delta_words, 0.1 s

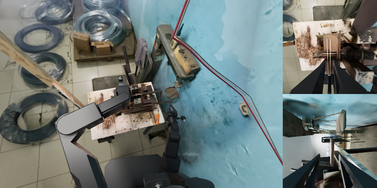R 335 891 355, 0 15 99, 3 99 -15, 49. L -34 757 366, -6 96 26, 98 0 20, 19. Base. Camera 982, 11 88 46, 99 -12 0

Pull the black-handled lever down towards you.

R right 0 open 1 L left 4 up 45 away 13 tipaway 7 ccw 1 tipleft 2 open 1
